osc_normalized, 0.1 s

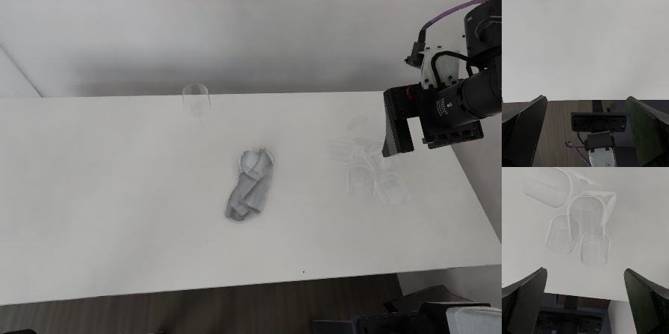R 301 -317 160, 37 6 -93, 15 -99 -1, 87. L 273 357 299, 45 0 -89, 0 -100 0, 87. Camera 51 0 563, 48 -7 -88, -7 -100 4

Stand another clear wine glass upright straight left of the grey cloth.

[0.011, -0.001, -0.002, 0.001, -0.027, 0.005, -1.00, 0.000, 0.000, 0.000, 0.000, 0.000, 0.000, -1.00]
